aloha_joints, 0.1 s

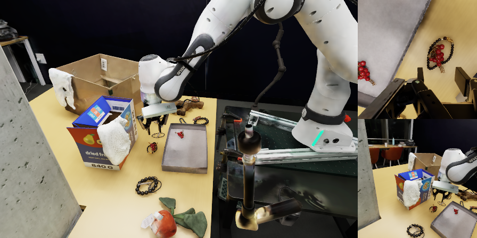R joints 6 46 -1 -98 -1 145 62, 668 59 106, 1 0 -100, 83 55 1, 48. Camera 404 752 683, 17 -80 -57, -98 -21 0
[0.099, 0.805, -0.014, -1.703, -0.011, 2.525, 1.084, 0.54]

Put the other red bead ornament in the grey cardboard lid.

[0.098, 0.845, -0.010, -1.645, -0.004, 2.489, 1.090, 0.54]
